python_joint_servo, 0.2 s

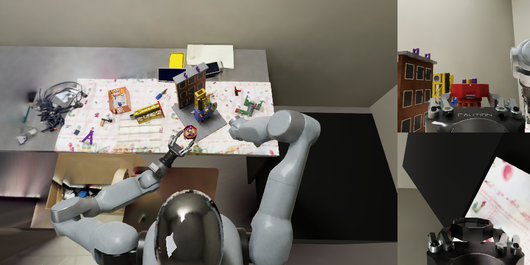R joints 54 72 -132 91 -43 31 -48, 558 -388 52, 34 -61 -72, -35 63 -69, 72. L joints 27 -40 49 -100 -40 -39 -18, 498 13 154, 72 -65 23, -67 -74 -1, 65. Camera -1 -19 1221, 43 -1 -90, -2 -100 0
right.servo_j([0.945, 1.253, -2.311, 1.595, -0.750, 0.545, -0.836])
right.gripper.move(0.072)
left.servo_j([0.474, -0.700, 0.853, -1.742, -0.698, -0.684, -0.311])
left.gripper.move(0.065)

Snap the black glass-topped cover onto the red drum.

right.servo_j([1.059, 1.172, -2.306, 1.693, -0.863, 0.551, -0.695])
right.gripper.move(0.032)
left.gripper.move(0.023)
